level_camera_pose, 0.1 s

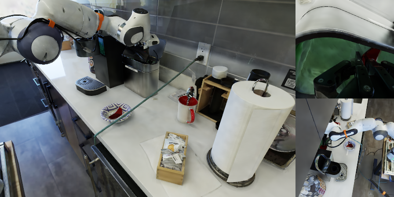R -21 394 964, 3 94 35, -89 -14 43, 8. Camera 540, 1 54 84, 100 -1 0
R495599491503594535411486543008

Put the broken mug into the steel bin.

R496603492506595532411490545000
